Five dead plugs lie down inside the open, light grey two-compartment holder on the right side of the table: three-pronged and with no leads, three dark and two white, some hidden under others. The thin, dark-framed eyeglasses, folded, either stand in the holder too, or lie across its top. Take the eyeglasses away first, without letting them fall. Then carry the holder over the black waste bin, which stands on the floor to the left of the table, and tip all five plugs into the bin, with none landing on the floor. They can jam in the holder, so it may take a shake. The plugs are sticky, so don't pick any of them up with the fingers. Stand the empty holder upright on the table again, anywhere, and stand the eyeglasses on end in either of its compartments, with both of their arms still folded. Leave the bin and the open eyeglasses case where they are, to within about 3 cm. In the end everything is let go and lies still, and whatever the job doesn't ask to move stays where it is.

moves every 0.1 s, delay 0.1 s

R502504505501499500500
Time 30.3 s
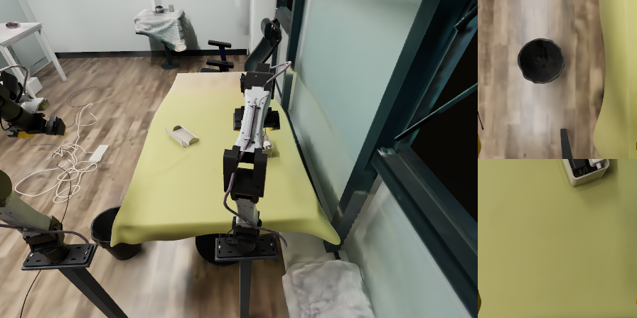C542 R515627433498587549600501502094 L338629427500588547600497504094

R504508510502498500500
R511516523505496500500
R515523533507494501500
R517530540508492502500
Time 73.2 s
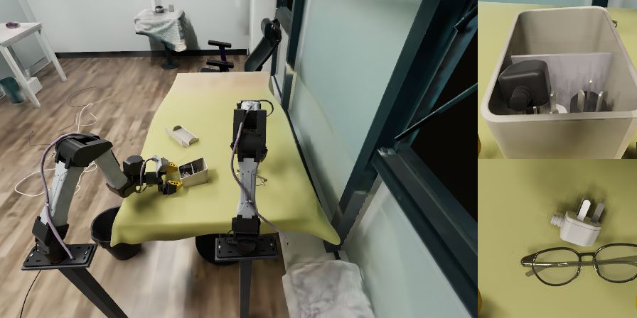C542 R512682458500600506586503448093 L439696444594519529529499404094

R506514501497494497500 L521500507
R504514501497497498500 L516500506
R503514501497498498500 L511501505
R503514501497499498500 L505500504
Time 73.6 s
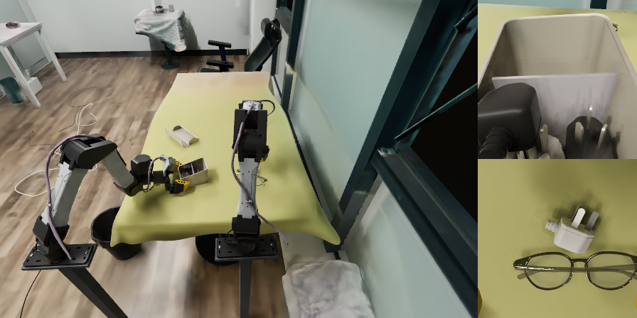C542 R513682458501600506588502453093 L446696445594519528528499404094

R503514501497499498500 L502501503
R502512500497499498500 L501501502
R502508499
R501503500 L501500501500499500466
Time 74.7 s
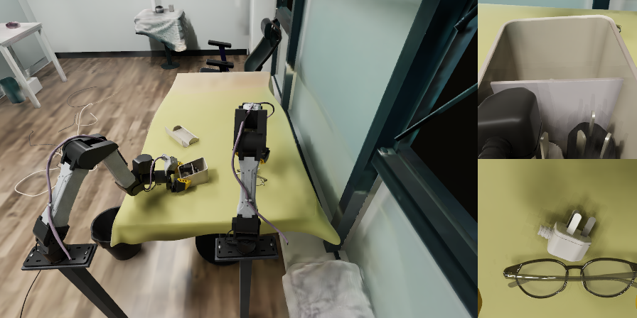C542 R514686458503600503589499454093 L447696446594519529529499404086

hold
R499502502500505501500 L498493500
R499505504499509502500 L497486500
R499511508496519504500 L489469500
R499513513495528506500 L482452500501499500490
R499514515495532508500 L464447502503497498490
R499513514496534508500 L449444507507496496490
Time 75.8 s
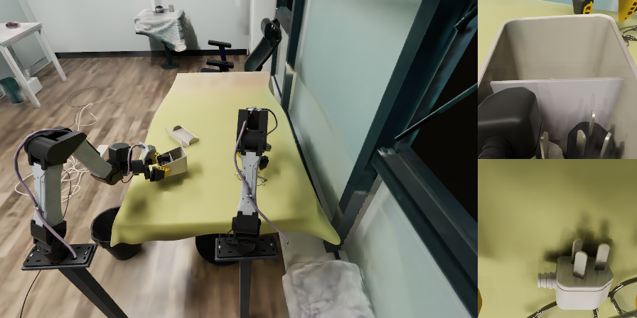C542 R515699463497600494565497424093 L416686453587525541544493411086

R497514500500506503500 L421477501509500498490
R497513495498505503500 L423475500510501499490
R496508497498504503500 L424476499510502499490
R496505499498503503500 L425476500511502500490
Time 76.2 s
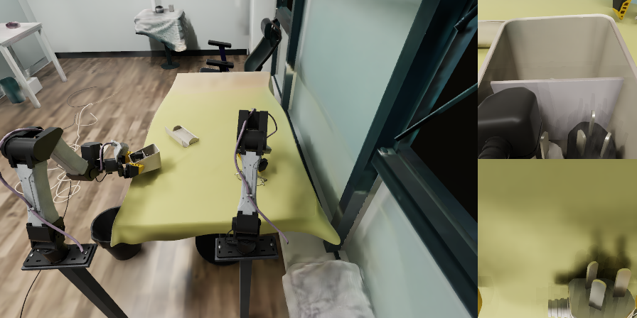C542 R515702464496600495563498422093 L390687457583527549553489416086

R492503503499501503500 L426473503514502500490
R489501507500498503500 L425467509517503501490
R482498512501489502500 L428471510519503502490
R477497514501480502500 L431479509520503503490
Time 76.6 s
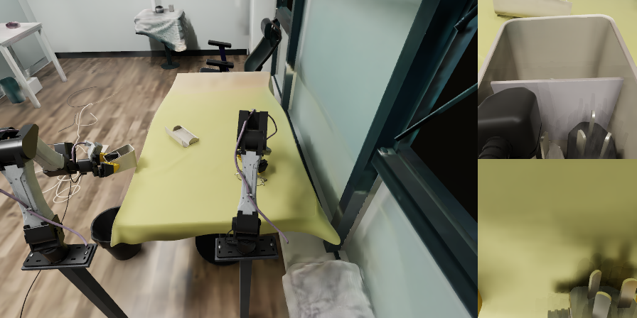C542 R514704465496600494563498423093 L362688460578530555561484422086

R470497514501472502500 L438497506518503503490
R468497511501468501500 L443510504516503503490
R469497509501466501500 L450520503516503503490
R470497507501466500500 L454525504517503503490
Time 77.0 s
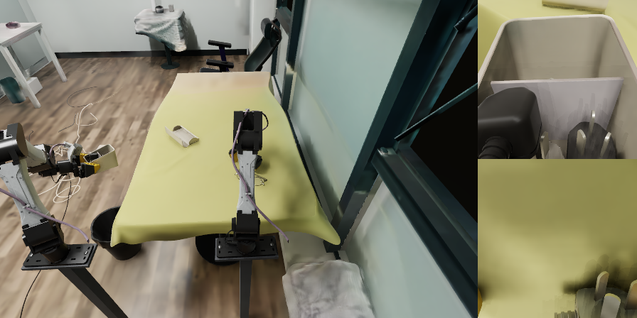C542 R505704469497600494584500445093 L337696463574531560566487426086

R471498504501465500500 L460535503516502502490
R472497502501465500500 L465544501515502501490
R472497499501465500500 L470552499513501500490
R472497498502465500500 L473556499512501499490
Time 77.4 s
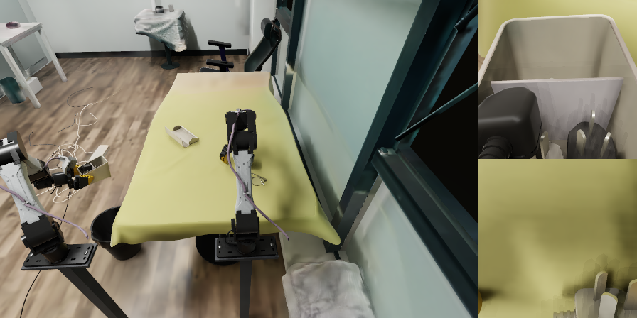C542 R496704469499600494597500477093 L324717463572532562567491427086

R472497495502465500500 L476555499509499496490
R473498491501465500500 L478553500506498493490
R474497486501465500500 L483549501500495487490
R473497481500464500500 L487547502495494482490
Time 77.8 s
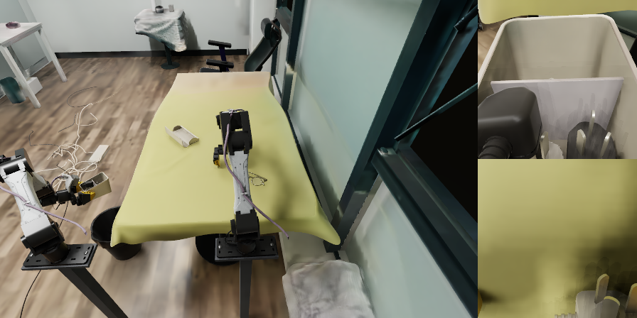C542 R490704469501600497600500506093 L317741462570533563569488429086

R473497476500463501500 L492545502487491474490
R474497475500464501500 L496544502482490468490
R477497472499464501500 L497541501478488464490
R479497472499464501500 L497539502475487462490
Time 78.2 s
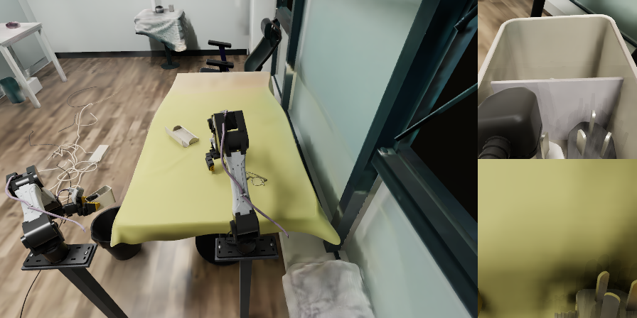C542 R481704464501600499590500544093 L316767462570532564571459443086

R482497472499466501500 L497528502471486457490
R485497474499469501500 L497519502468485454490
R489497478499476501500 L496503503464483450490
R492497482499482501500 L495492505461482446490
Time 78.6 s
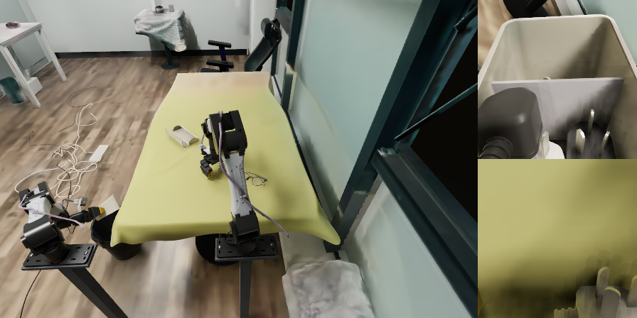C542 R477704458501600499575500566093 L317781461570531564559424473086

R494496487499488501500 L494483506457481442490
R495496489499493501500 L494479505455480440490
R496496491499495501500 L495478504453480438490
R496496491499497501500 L496479502452481437490
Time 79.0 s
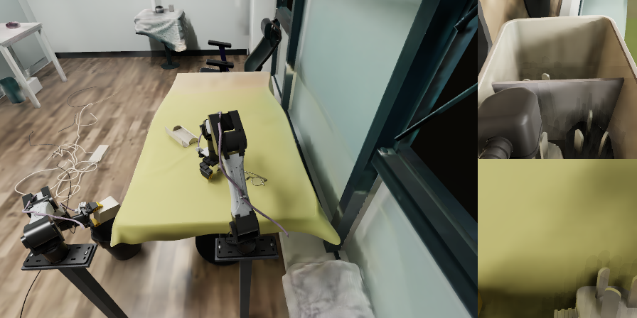C542 R476704457501600499567500574093 L316783462570528565509405531086

R496496491 L497481501451482436490
R497496491 L497482501451482436490
R497496491 L496481501453483438490
R497496494 L496481501455484440490
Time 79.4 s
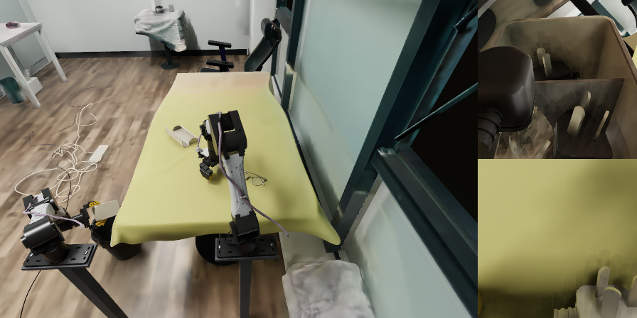C542 R476704455501600499566500575093 L316782463570525566454445569086

R497496497 L496482500466488451490
R498496499 L498486497473491460490
R498496500 L500488495484495472490
R498496501 L501490494492497481490
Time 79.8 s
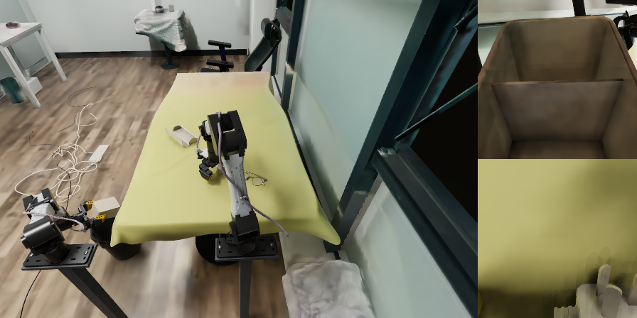C542 R476704455501600499566500575093 L315780464570521568434485573086

R498496501 L501491493497499488490
R499496502 L502492493499500490490
R499496502 L500491494502500493490
R499497502 L498490497505500495490
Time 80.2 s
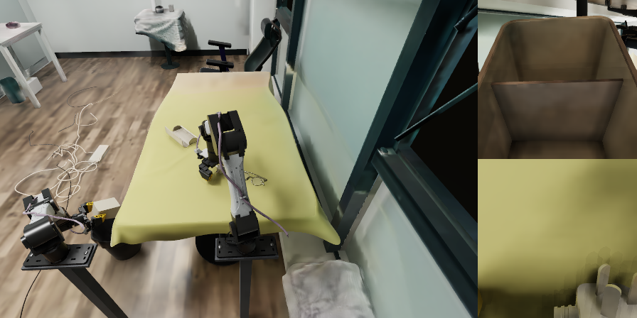C542 R476704454501600499565500576093 L316780464571520568431497573086

R499498501 L498491498504500496490
L500493497502500496490
L502496498501500497490
L501498499
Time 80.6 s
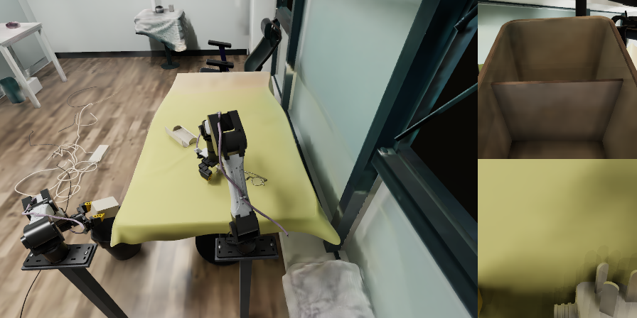C542 R475703455500600499565501576093 L315779463571515569431496572086

L499497501
L498497502
L498498502
L498498502
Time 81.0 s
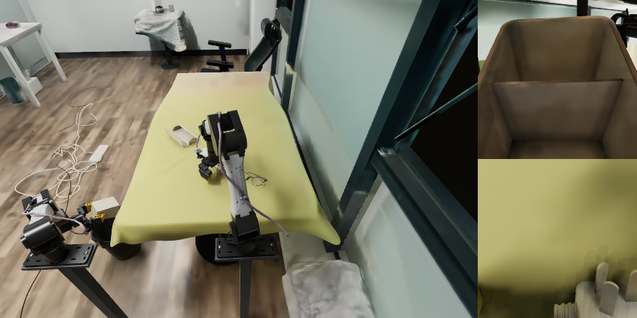C542 R475703455500600499565501576093 L316779462571514569431498572086

L498498502
L498498502
L498498502
L498497503
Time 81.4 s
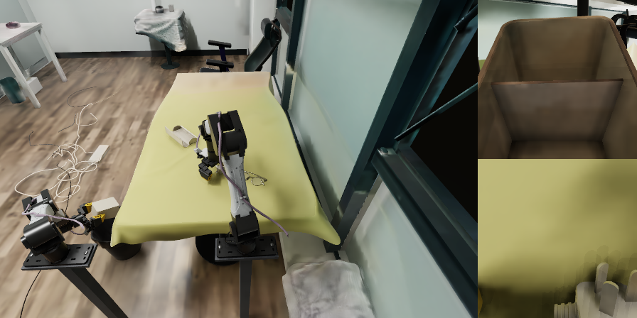C542 R475703455500600499565501576093 L316779462571514568431499572086

L497497503
L497497503
L497497504
L497497504
L497497504
L497497503
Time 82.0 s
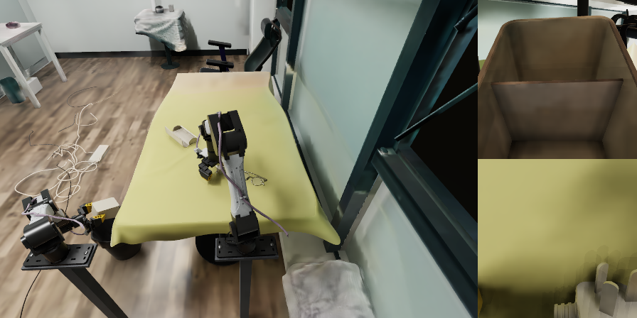C542 R475703455500600499565501576093 L316779462571514569431498572086

L498498503
L498499502
hold
hold
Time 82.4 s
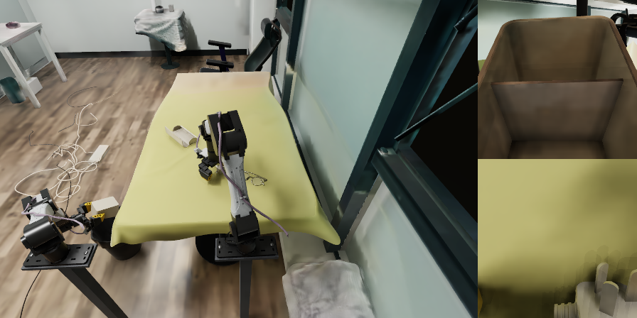C542 R475703455500600499565501576093 L315778463571514569431498572086

hold
R499500499 L500497501505502507490
R497500497 L500494500511503512490
R493500491 L499484501527507529490
R489501485 L499476502539510542490
R484503478 L499469501550512552490
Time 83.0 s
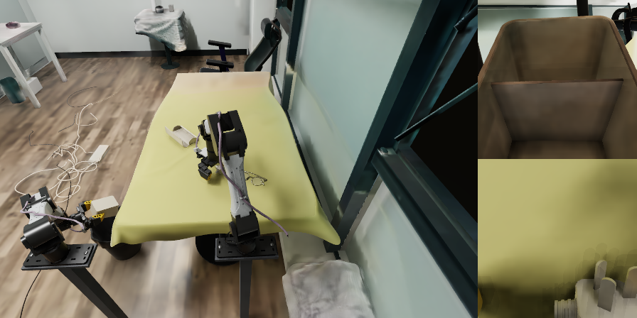C542 R474702454500600500565500576093 L315775463572516568435481574086

R481504475 L501469499555514558490
R480504474 L503466497557515559490
R480504475 L505464496557516560490
R481504475 L505458496557517560490
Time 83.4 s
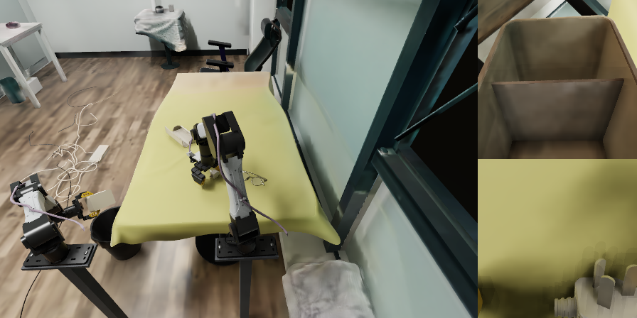C542 R468702446500600499564501577093 L314762464571519567471420553086

R481505475 L504452497557518560490
R481505474 L506444498556519558490
R481505474 L508440498554519555490
R481504475 L514436498550519550490
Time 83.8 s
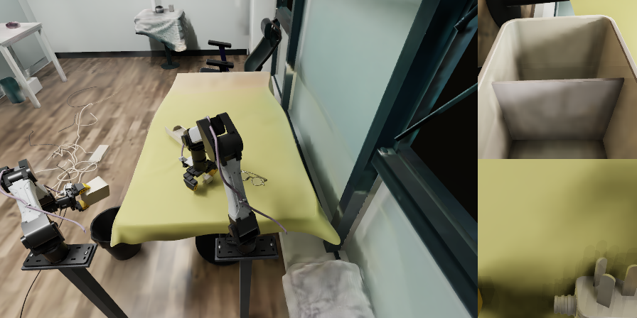C542 R460702437500600499564500577093 L314741463571523567534406496086

R481504475 L518434498546519546490
R481505475 L526431498541519541490
R482505474 L530428499537518538490
R483505474500499499500 L534428498533518534490
